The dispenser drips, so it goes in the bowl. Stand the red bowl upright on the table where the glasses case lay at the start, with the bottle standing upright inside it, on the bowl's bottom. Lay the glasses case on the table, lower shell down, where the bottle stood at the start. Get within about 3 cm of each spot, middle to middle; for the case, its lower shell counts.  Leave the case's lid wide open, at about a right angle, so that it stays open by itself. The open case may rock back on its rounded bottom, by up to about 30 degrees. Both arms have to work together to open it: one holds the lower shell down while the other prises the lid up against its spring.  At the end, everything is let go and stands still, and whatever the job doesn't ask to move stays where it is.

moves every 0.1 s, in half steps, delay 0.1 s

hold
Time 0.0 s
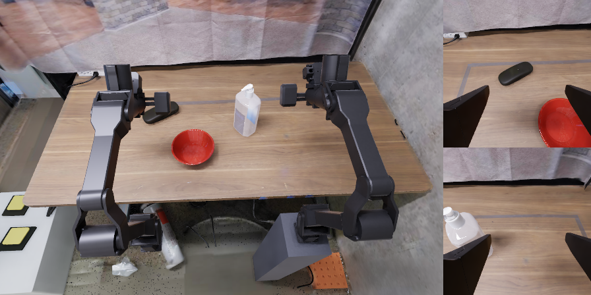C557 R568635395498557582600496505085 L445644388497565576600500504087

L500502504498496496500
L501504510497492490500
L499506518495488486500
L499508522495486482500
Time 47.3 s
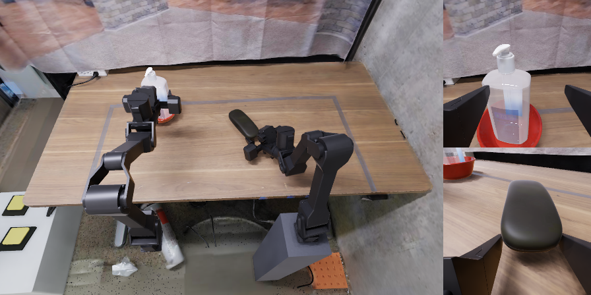C557 R535700399449534579583496555059 L450660416503520598600501496086

L504508492
hold
hold
hold
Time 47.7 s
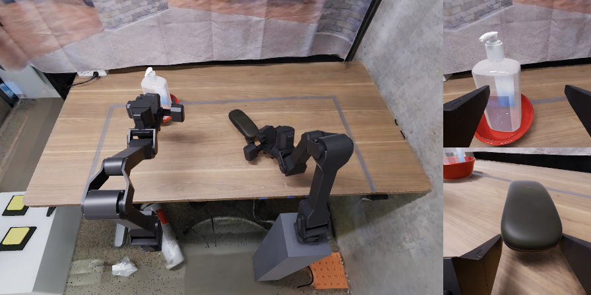C557 R535700399449534579583496555059 L452663413507520598600502493086

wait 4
L514510507496504502500
L549532523490518503500
L596566538480534507500
L636600542473548508500
L660620531469556510500
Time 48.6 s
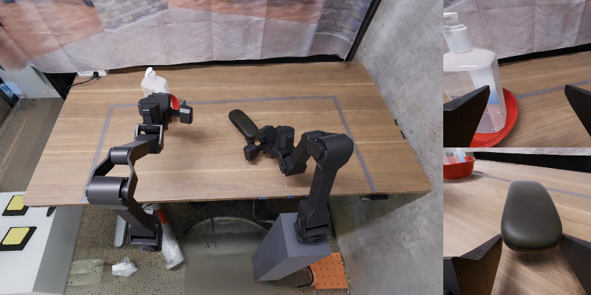C557 R535700399449534579583496555059 L465672417521530593597503478086

L665630516469556510500
L656624499473552508500
L623606487478542507500
L579568485486528505500
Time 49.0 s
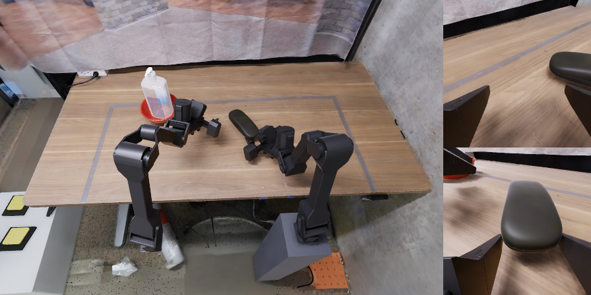C557 R535700399449534579583496555059 L496697417549549572582500443086

L530526494496512502500
L506506500
hold
hold
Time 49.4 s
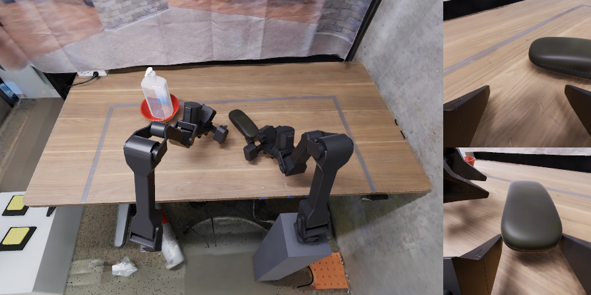C557 R535700399449534579583496555059 L503703416555552566577499436086

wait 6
R500510500 L504510504
R500520500 L506520504
R500524500 L513520511500502500500
R500524500 L517514515
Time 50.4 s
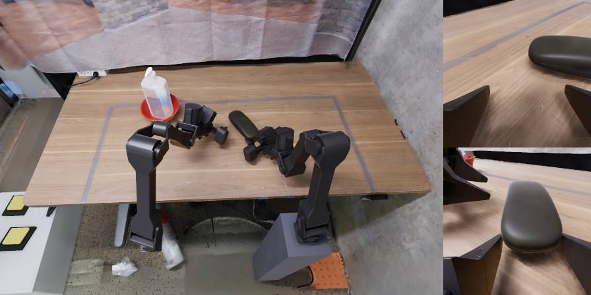C557 R535702399449534579583496555059 L504706416555552565577499436086

R502518500 L521508517
R500514498 L521506515500502500500
R500510498 L519502513
R500506498 L517500511
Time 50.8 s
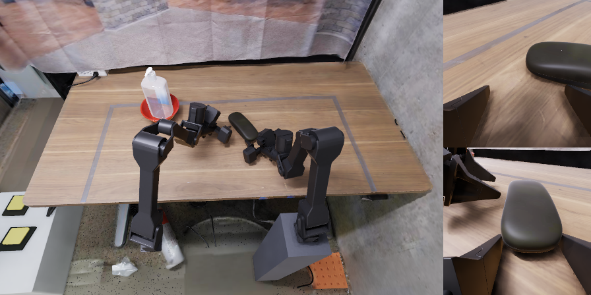C557 R535705399449533580583496555059 L508708419556552564576499435086

R502504498 L514500509
R502504500 L512498509
R500504498 L512498509
R500504498 L512498509
